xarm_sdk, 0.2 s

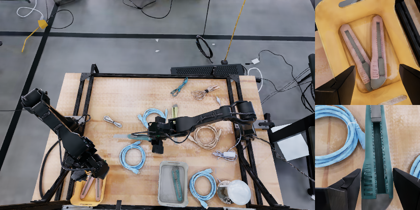R -43 42 66, 2 58 -81, 100 -4 0, 35. L -230 312 124, -39 17 -91, 32 95 4, 47. Camera -295 4 1033, 41 1 -91, 2 -100 0
right.set_servo_cartesian([-42.8, 41.7, 65.8, -179.9, -35.7, 87.9])
right.set_gripper_position(376)
left.set_servo_cartesian([-229.9, 312.4, 123.9, 177.6, -24.9, 162.3])
left.set_gripper_position(503)

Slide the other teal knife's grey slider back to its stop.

right.set_gripper_position(0)
left.set_servo_cartesian([-229.0, 310.8, 126.7, 177.8, -24.9, 162.0])
left.set_gripper_position(515)
